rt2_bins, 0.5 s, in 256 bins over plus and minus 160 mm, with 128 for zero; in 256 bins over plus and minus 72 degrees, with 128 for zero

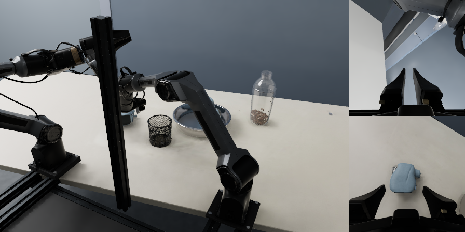R 315 202 60, 47 37 -80, 64 -77 2, 99. L 178 90 415, 53 -82 22, 66 24 -72, 19. Camera -594 -331 649, 82 28 -50, 33 -94 0

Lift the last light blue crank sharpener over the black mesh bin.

0 134 133 116 128 128 128 0 128 128 128 128 128 128 206
